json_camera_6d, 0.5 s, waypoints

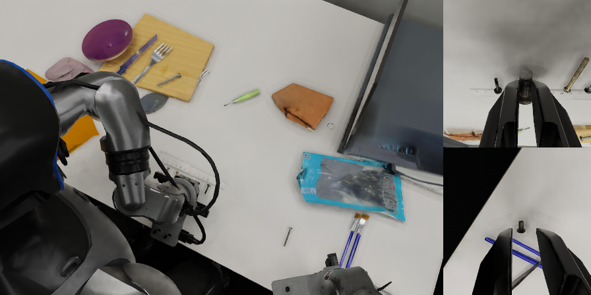R 168 243 682, -2 34 94, -16 -93 34, 20. L -58 79 760, 16 -3 99, -91 -38 14, 10. Camera 756, 0 -35 -94
{"right": {"position": [0.168, 0.243, 0.682], "rotation": [-0.986, 0.149, -0.072, -0.164, -0.928, 0.335], "gripper": 0.020}, "left": {"position": [-0.058, 0.079, 0.760], "rotation": [-0.374, 0.923, 0.093, -0.914, -0.383, 0.136], "gripper": 0.010}}

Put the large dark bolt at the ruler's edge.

{"right": {"position": [0.174, 0.258, 0.682], "rotation": [-0.984, 0.163, -0.066, -0.176, -0.912, 0.369], "gripper": 0.019}, "left": {"position": [-0.058, 0.079, 0.760], "rotation": [-0.374, 0.923, 0.093, -0.914, -0.383, 0.136], "gripper": 0.002}}
